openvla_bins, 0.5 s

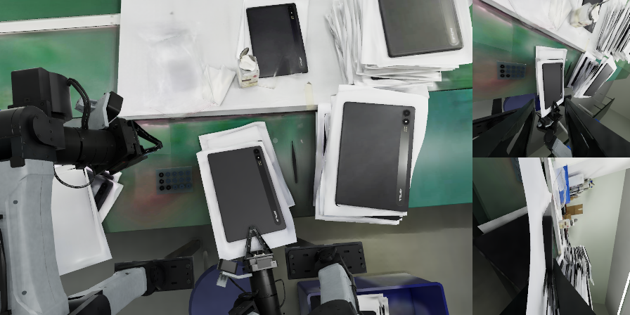R 40 186 669, -18 -90 39, 15 -42 -90, 7. L -173 -16 527, 53 1 85, 78 -40 -48, 45. Camera 766, 0 -20 -98

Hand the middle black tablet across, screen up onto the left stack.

94 103 104 113 71 145 0 128 128 128 128 128 128 116
